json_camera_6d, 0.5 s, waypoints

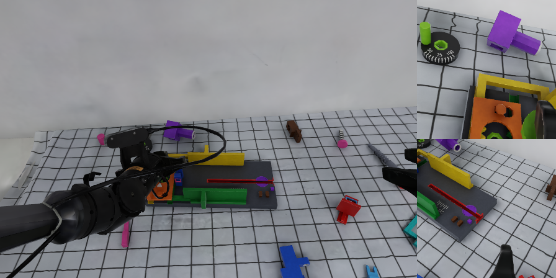R 320 42 423, -47 -12 88, 82 -42 38, 59. L -106 41 582, 12 -24 96, 96 -21 -18, 10. Camera 577, -4 -69 -72
{"right": {"position": [0.320, 0.042, 0.423], "rotation": [-0.324, -0.897, -0.300, 0.822, -0.424, 0.380], "gripper": 0.059}, "left": {"position": [-0.106, 0.041, 0.582], "rotation": [-0.243, -0.949, -0.202, 0.962, -0.209, -0.176], "gripper": 0.010}}

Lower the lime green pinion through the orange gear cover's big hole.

{"right": {"position": [0.314, 0.037, 0.419], "rotation": [-0.331, -0.885, -0.327, 0.803, -0.446, 0.395], "gripper": 0.060}, "left": {"position": [-0.117, 0.053, 0.605], "rotation": [-0.023, -0.962, -0.273, 0.998, -0.004, -0.068], "gripper": 0.000}}
